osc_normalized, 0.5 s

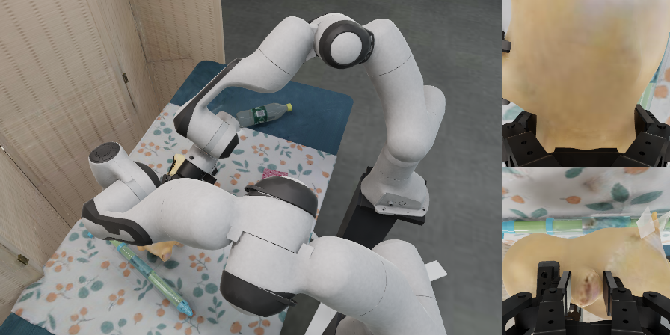R 626 95 132, 35 82 -45, -92 39 1, 27. L 684 151 112, 0 0 -100, 22 98 0, 73. Camera 220 535 1068, 18 -57 -80, -95 -30 0

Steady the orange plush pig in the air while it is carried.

[-0.216, -0.221, -0.002, 0.003, -0.003, 0.139, 0.60, -0.251, -0.188, -0.002, 0.002, -0.001, 0.137, 0.06]
